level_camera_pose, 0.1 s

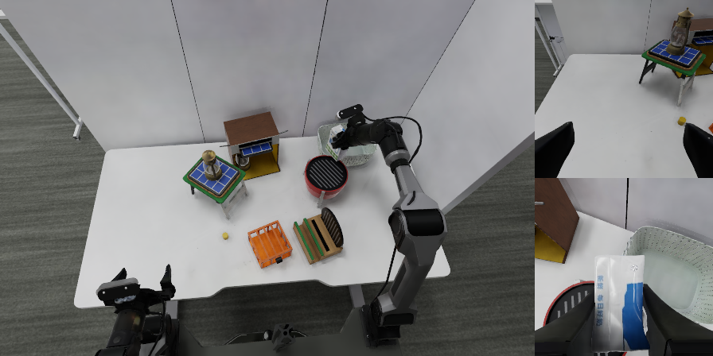R 238 810 630, -30 78 55, 88 0 48, 33. L -291 780 195, -7 46 88, 100 -1 8, 100. Camera 1035, 0 86 51, 100 0 0
R559702408470578555588500548033 L427695299493546588600499508100

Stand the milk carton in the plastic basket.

R566700418478577561594500534027
